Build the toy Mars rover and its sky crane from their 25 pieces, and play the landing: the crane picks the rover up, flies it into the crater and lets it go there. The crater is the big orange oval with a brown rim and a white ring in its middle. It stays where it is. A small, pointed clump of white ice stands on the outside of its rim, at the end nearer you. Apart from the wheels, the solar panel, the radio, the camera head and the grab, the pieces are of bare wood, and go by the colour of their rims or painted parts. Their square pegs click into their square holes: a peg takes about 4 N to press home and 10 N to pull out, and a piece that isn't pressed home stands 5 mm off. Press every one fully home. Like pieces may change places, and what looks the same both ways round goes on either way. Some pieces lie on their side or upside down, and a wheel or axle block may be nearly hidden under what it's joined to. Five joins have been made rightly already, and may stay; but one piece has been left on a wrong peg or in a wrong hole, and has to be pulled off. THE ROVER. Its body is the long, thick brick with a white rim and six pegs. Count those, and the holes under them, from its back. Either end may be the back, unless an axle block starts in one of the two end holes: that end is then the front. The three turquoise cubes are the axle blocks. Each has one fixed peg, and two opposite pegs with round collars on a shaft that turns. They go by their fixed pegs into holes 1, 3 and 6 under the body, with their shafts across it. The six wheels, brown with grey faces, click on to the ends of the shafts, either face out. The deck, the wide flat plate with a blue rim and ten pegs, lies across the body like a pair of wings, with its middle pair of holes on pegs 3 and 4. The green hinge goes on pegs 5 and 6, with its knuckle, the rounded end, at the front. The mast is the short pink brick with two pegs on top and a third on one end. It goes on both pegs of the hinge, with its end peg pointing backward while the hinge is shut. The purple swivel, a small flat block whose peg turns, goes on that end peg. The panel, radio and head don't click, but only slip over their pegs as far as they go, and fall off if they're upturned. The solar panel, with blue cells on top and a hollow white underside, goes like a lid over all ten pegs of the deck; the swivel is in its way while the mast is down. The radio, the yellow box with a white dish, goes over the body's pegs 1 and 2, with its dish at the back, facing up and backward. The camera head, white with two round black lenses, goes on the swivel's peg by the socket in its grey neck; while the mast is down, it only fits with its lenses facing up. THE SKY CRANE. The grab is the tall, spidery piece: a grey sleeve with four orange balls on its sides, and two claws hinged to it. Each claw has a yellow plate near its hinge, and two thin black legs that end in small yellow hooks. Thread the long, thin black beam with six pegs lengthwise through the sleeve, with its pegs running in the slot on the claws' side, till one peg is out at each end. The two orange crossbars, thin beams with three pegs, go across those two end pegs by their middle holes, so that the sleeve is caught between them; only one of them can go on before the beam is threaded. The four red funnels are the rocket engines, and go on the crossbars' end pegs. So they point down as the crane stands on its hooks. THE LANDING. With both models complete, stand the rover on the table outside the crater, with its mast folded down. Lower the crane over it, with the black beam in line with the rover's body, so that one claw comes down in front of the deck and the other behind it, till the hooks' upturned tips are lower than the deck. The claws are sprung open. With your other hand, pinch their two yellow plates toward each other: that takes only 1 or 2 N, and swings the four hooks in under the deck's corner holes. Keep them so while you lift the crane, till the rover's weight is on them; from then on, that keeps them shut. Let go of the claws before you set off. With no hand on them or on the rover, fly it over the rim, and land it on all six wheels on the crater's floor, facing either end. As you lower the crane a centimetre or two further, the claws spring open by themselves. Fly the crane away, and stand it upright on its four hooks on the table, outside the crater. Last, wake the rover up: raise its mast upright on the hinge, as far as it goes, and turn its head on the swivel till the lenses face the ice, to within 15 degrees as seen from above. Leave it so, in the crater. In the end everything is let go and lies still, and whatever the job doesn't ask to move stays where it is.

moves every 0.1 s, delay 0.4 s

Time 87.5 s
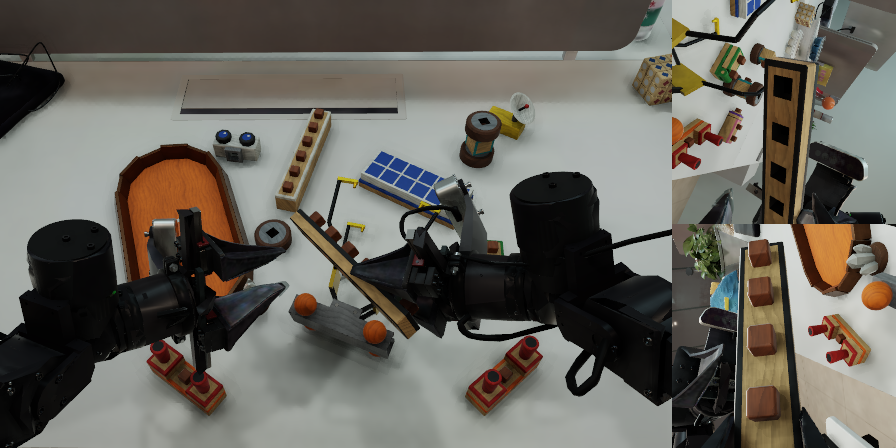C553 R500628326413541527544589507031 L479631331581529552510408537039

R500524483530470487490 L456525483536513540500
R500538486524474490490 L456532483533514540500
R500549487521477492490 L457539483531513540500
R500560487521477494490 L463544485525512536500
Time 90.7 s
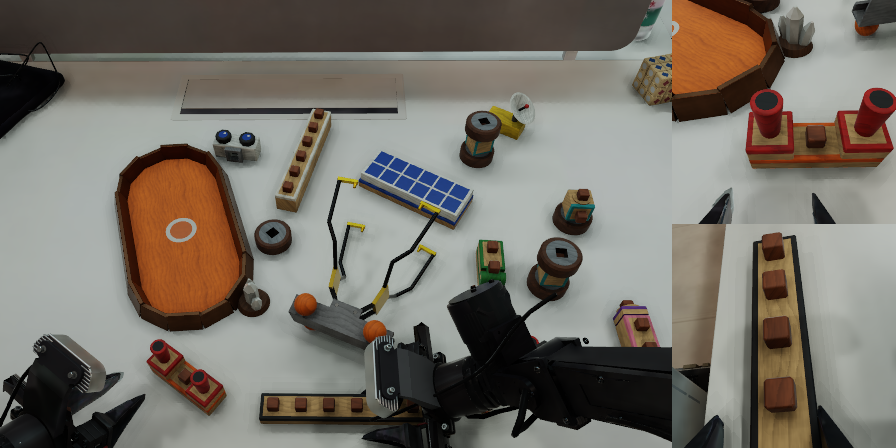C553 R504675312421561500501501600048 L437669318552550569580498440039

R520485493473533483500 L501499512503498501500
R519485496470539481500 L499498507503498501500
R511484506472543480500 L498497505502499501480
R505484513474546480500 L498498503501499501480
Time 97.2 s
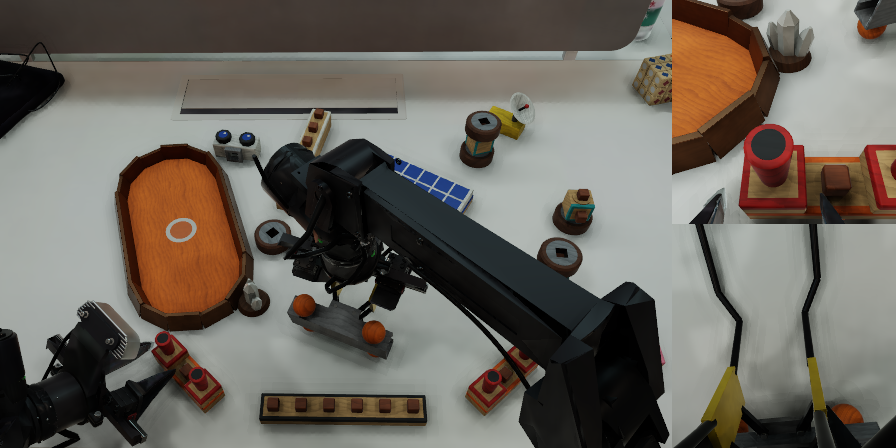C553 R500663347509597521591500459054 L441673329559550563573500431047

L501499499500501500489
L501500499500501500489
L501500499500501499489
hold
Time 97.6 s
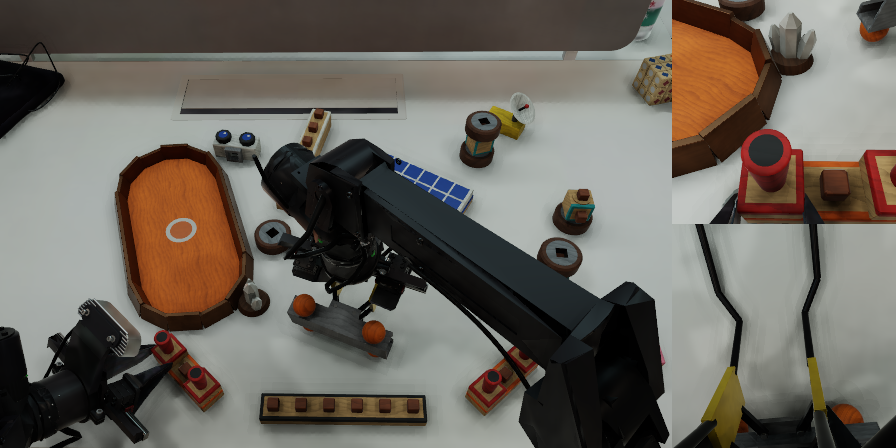C553 R500663347509597521591500459054 L441673329559550563573500432031

hold
hold
hold
hold
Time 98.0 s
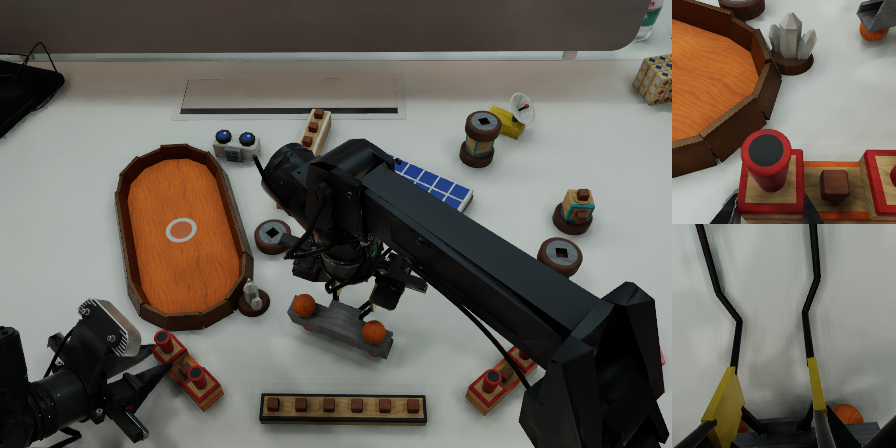C553 R500663347509597521591500459054 L441673329559550563573500432031

hold
hold
R500488499 L501488500
R500475499 L501476499501500501490
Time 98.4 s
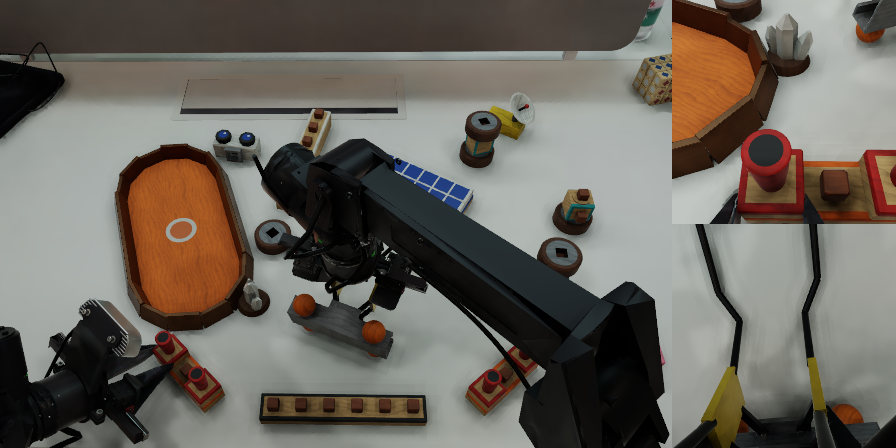C553 R500663347509597521591500459054 L442673329560549563572499431031

R504466496500500502490 L506468498500504502490
R510459497504501504490 L512469496498509502490
R522458495506503508490 L525475492496518503490
R532459493508506511490 L535480489496526503490
R533462495509507512490 L545490486497534502490
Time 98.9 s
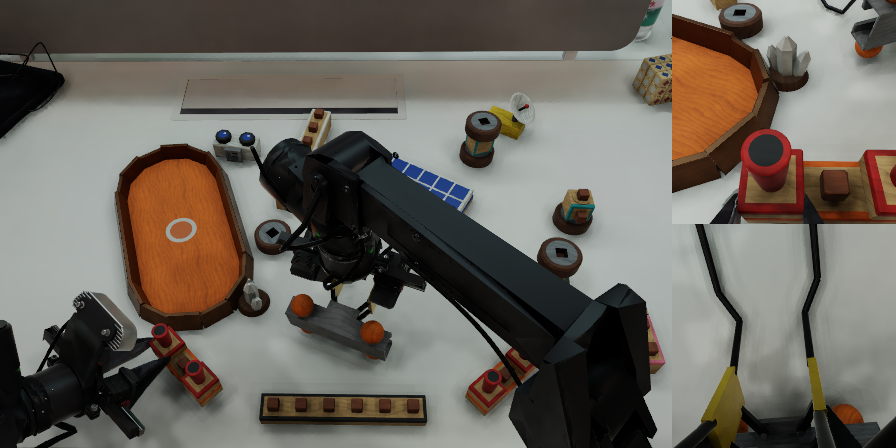C553 R500661346509598517591499459054 L442666329561548563572501430031

R527466497510506512490 L549498484497538502490
R519472499509504509490 L548506484499536500490
R513476501508503507490 L544508485500533497490
R507481505508501504490 L532513488500524496490
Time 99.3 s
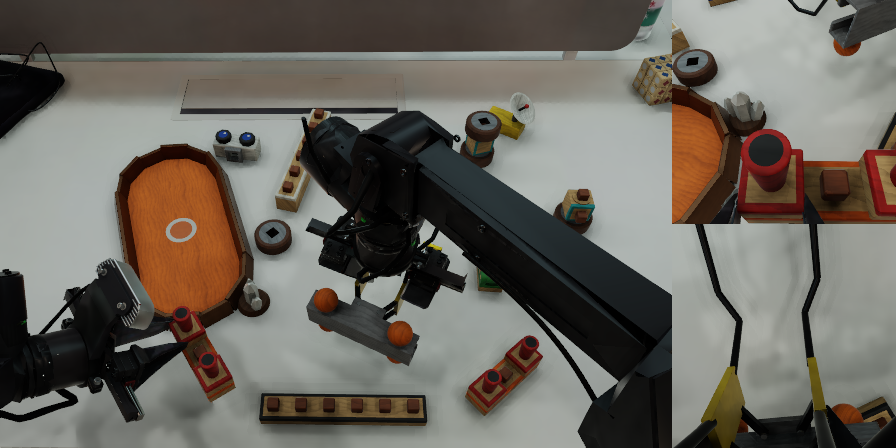C553 R509652340502599516589506454054 L452656328573552545552502415031

R502485506507500502490 L522514492500517496490
R500486507506500501490 L510514495500509498490
R501486506506500501490 L504513497500504499490
R501486506506500501490 L501506498
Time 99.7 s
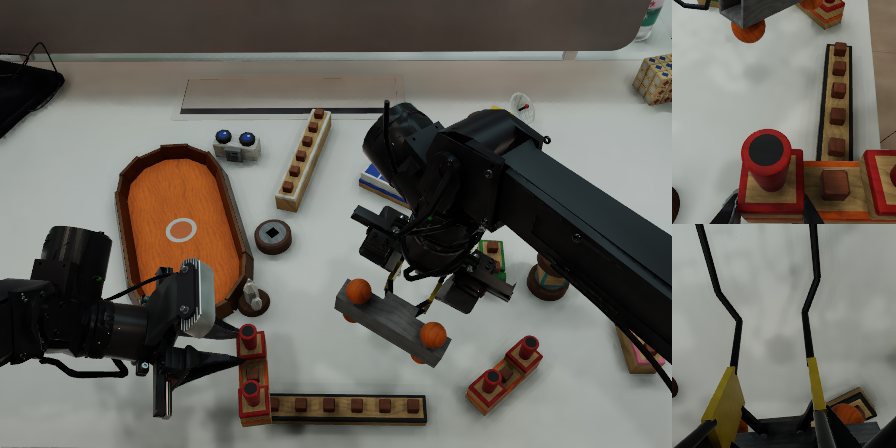C553 R516646338493598519585516450054 L469659324585552510512500401031

R501487506506500501490 L501502498
R502489506505500500490 L501499498
R501493505504500500490 L501499498
R501496503 L501499497
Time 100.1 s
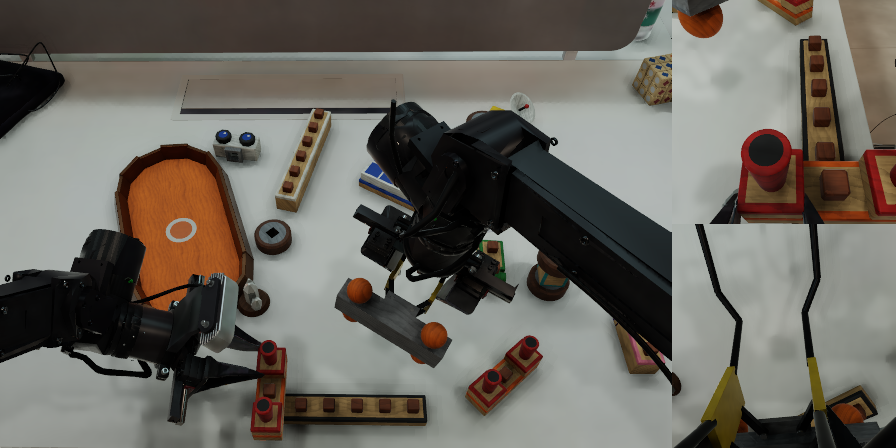C553 R516646338492598520585517450054 L473665323586550501501501400031

R500498501 L501499497
L501499498
L501499499
hold
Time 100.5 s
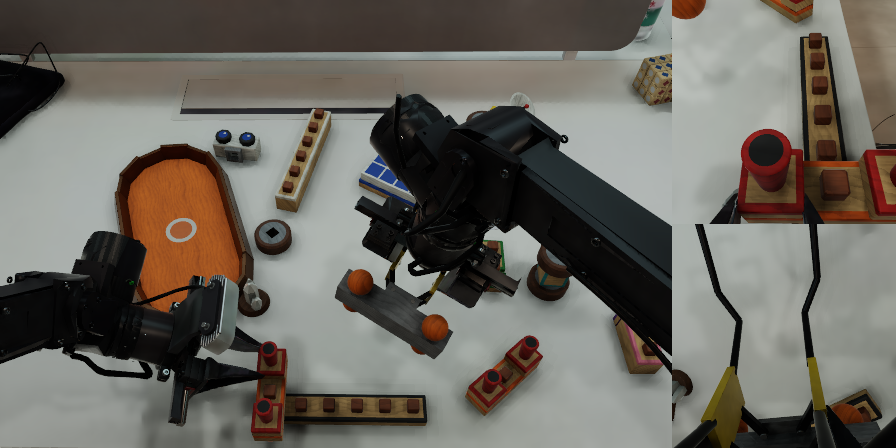C553 R516643339491597525584520450054 L473665323586550501501501400031

hold
hold
hold
L499500501
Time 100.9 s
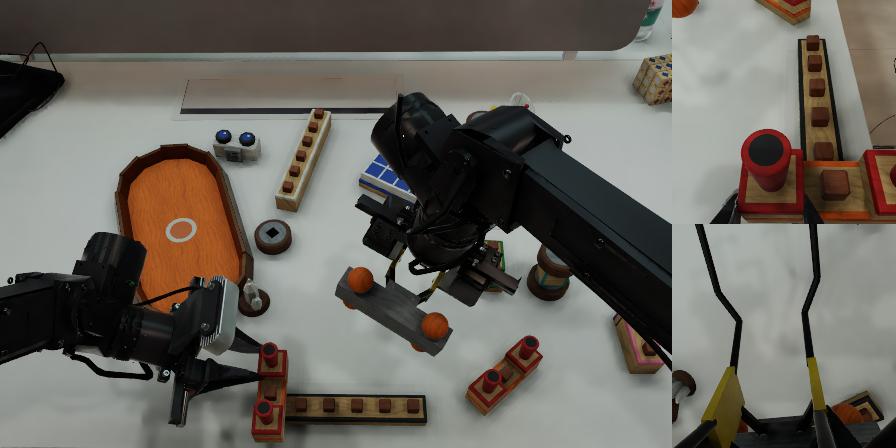C553 R516643339491596525584521450054 L473665323587550500500500400031

L497501502
L497502502
L499503501
L499503501
L499503501
L499504501
L500505501
L499504501
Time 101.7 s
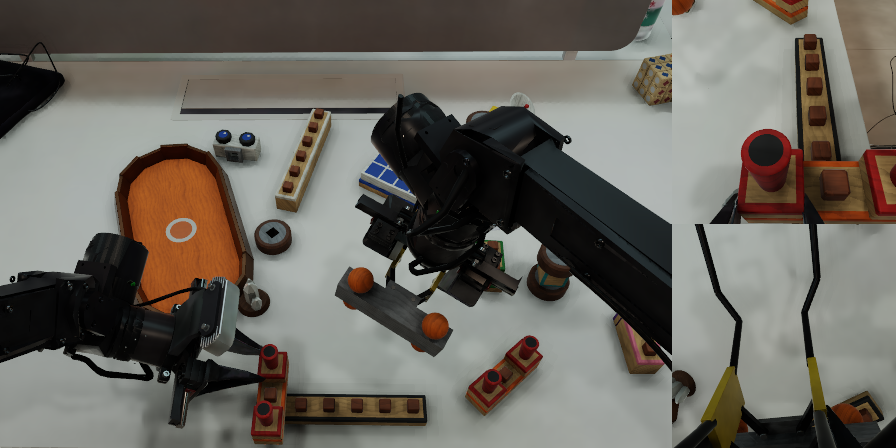C553 R516643339491596525584521450054 L473665322587550499500500400031

L499502501
hold
hold
hold
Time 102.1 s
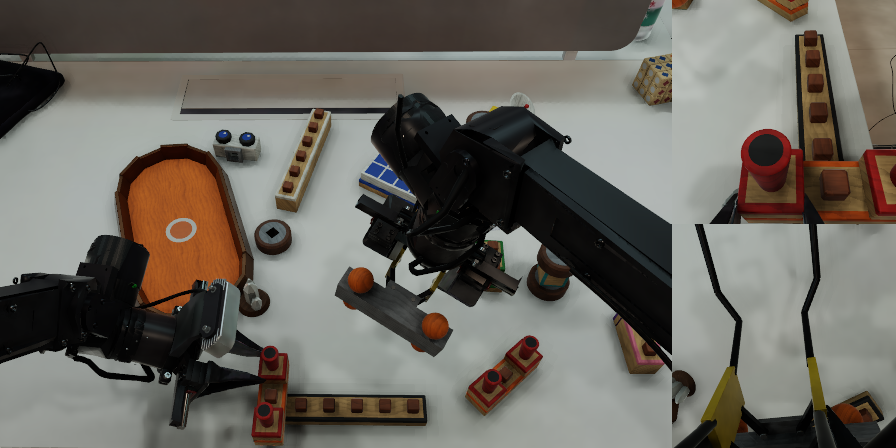C553 R516643339491596525584521450054 L473667323587550499499500400031

hold
L500504500501500501490
L500507500502500503490
L497513501503500506490
L493518503504500509490
L490523504506500512490
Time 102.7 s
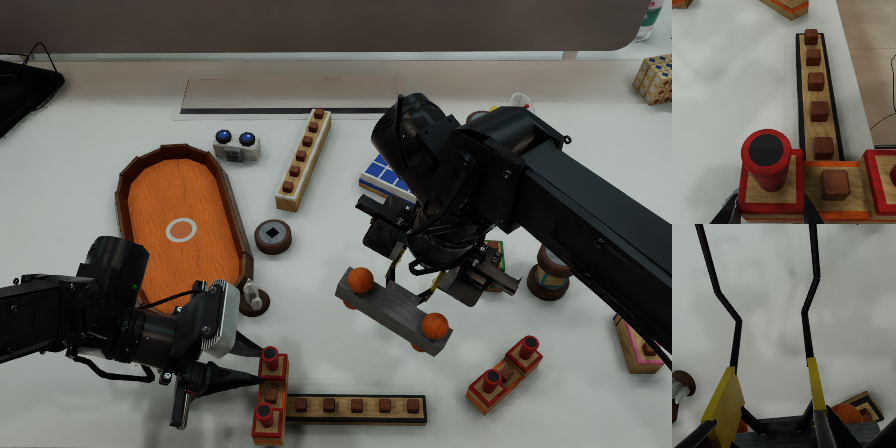C553 R516643339491596525584521450054 L473667323587550500500500400031

L488528505506499515490
L488526505505498515490
L488523505504498514490
L488523505504498514490
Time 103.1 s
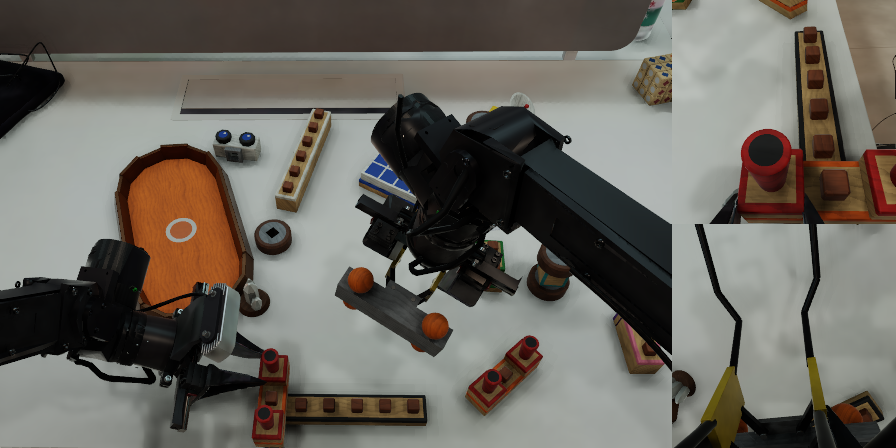C553 R516643339491596525584521450054 L473668322587549500498503400031

L488523505504498514490
L492514504501497509490
L495504503498497504490
L497502503497497502490
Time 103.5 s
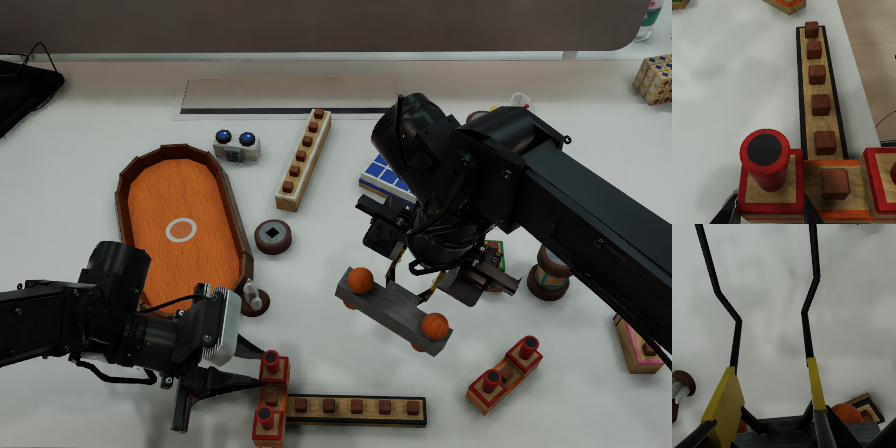C553 R516643339491596525584521450054 L473669323587550500498504400031

L499500501496498500490
L500501501
hold
hold
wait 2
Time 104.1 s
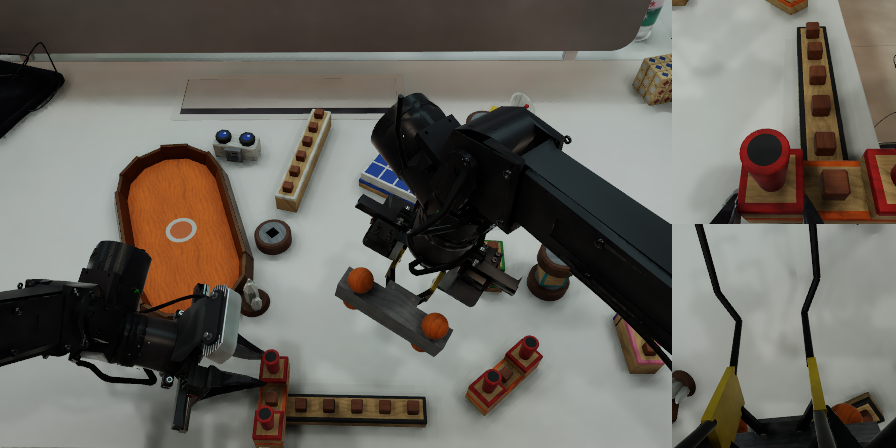C553 R516643339491596525584521450054 L473669323587550500499502400031

R494500510 L500489501
R488500520499499500490 L500478501
R481502534499496501490 L497464497495495501490
R478505539498493502490 L495458493488490503490
R481505534499485505490 L491456486475482505490
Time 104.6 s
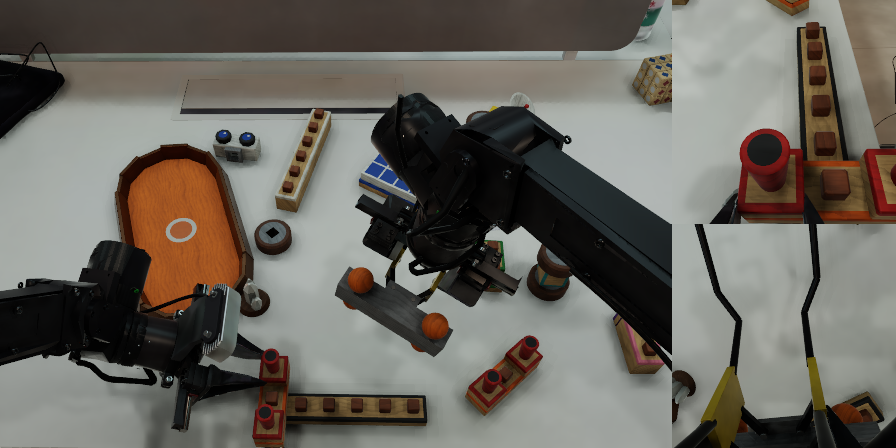C553 R516643340491596525584521450054 L473668323587549500500500400031

R486506524499478507490 L488458482466476507490
R492505516503467511490 L486456478459470507490
R495505513507460515490 L485454477457467508490
R496503512514455517490 L485453476458465507490
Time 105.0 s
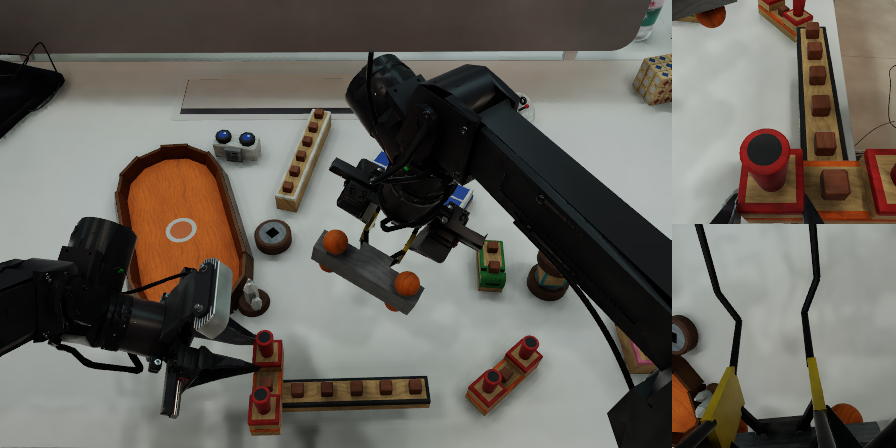C553 R507643355486596525587524458054 L472653321586552502510488401031

R495498512521453519490 L485455476459465507490
R495496505524458518490 L486462479464468506490
R497496499523463517490 L488468482469471505490
R503494488519474513490 L496482490478479504490
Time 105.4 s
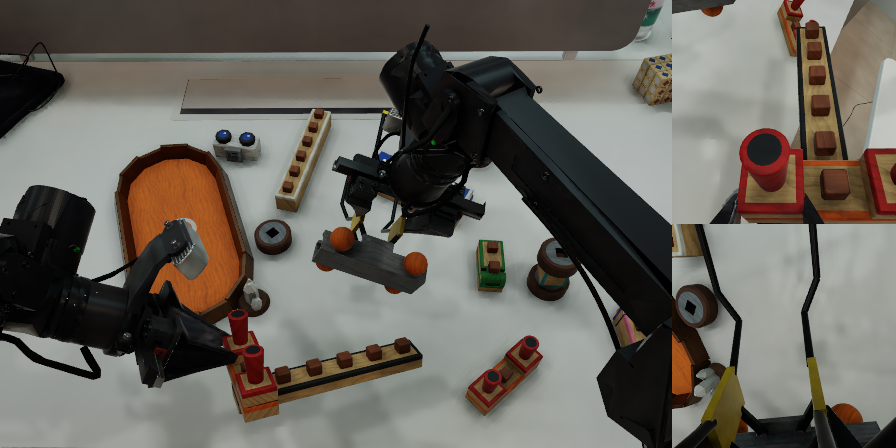C553 R508647360462591519592539497054 L467636313579560506546447429031

R506493478515481511490 L504492499485486503490
R510493471510490507490 L508502506493493502490
R511493471507494506490 L509506508497497501490
R508494477504497505490 L506504507
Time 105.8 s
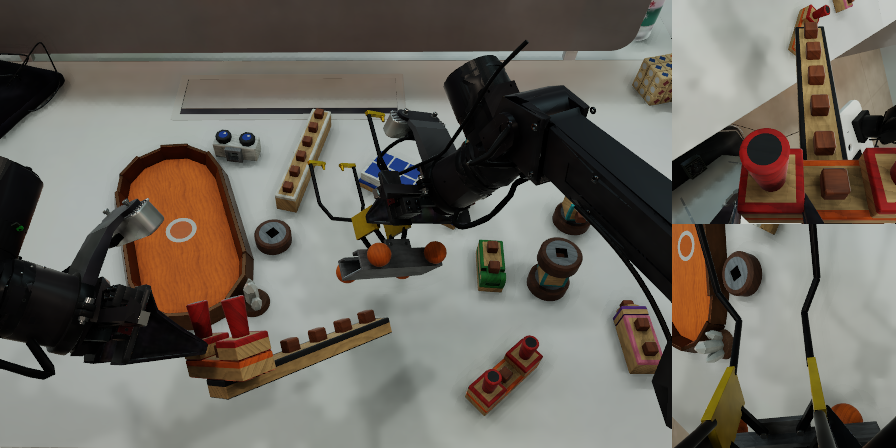C553 R509649360441579517577549540054 L464624308574567508566431469031

R504494483502497505490 L502502505
R499495491501497504490 L500501503
R496495496501498504490 L500501503
R495496498500498504490 L499500502
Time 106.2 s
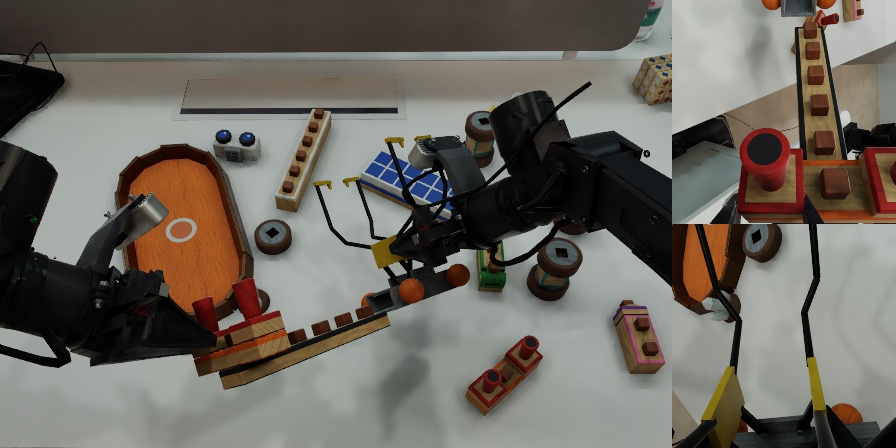C553 R515648350435574519570548553054 L466624309572569507569429483030

R495495498500498504490 L499500502
R495495498500498504490
R495495498500498504490
R496496499500498503490
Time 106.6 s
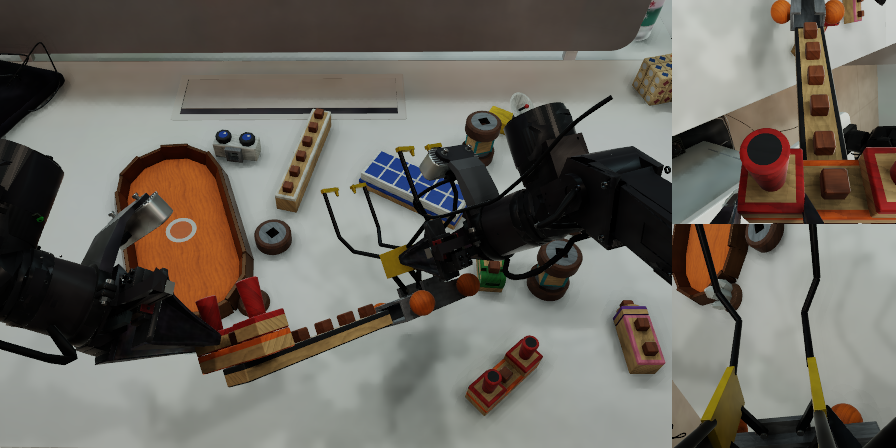C553 R517648348435573520570547554054 L466624309572569507569429484030

R498498500
hold
hold
hold
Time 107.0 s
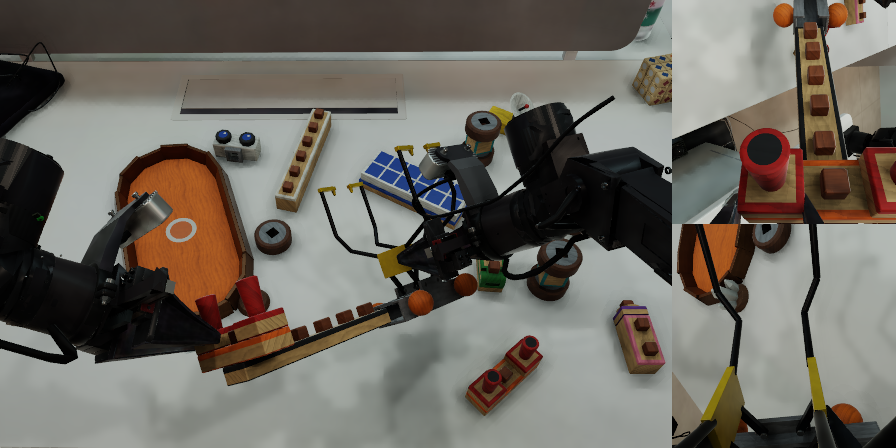C553 R516647347433571519568549555054 L466624309572569508569430483030

hold
hold
hold
hold
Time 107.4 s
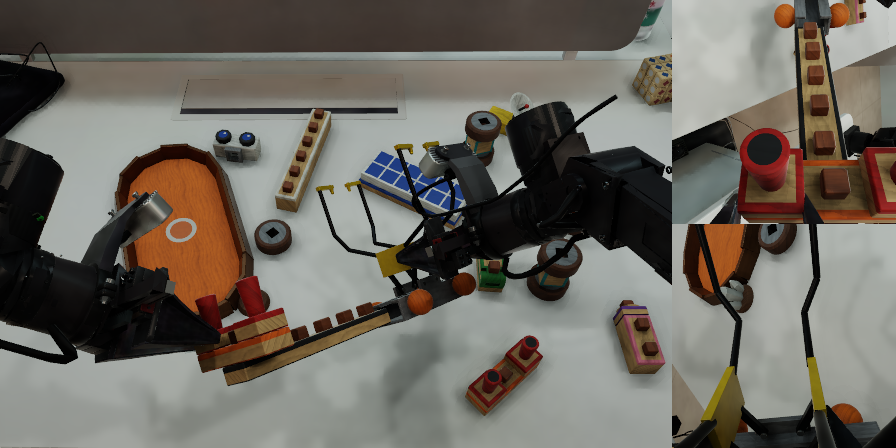C553 R516646347432571519567549556054 L466624309572569508569430483030

hold
hold
hold
L503500500501500499490
L506501500501499498490
L505502500
L503502501
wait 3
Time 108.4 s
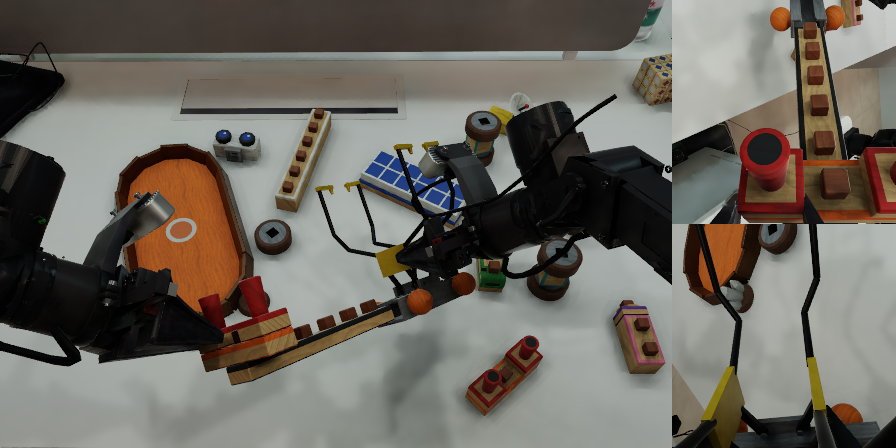C553 R516647347432571519567550556054 L467624310573568509569430482030

hold
hold
hold
hold
hold
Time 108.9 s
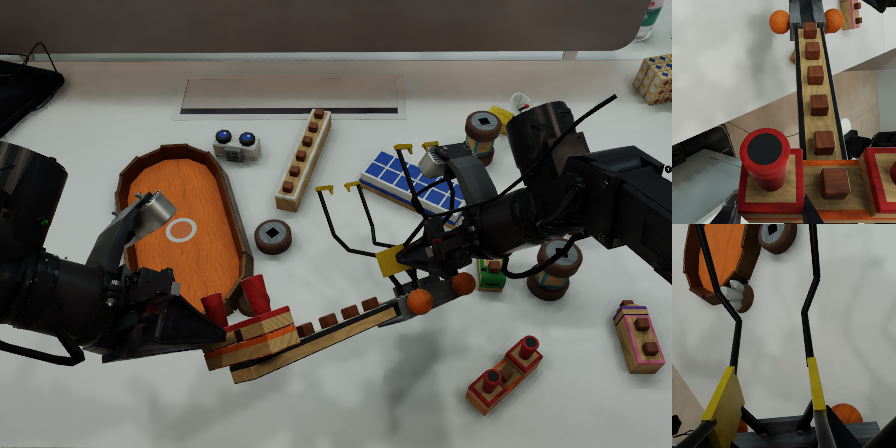C553 R516647347432571519567550556054 L468625310573568510568429482030

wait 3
L501500500
L502501501
L502502502
L502502502
L501501501
L501500501
L502499501
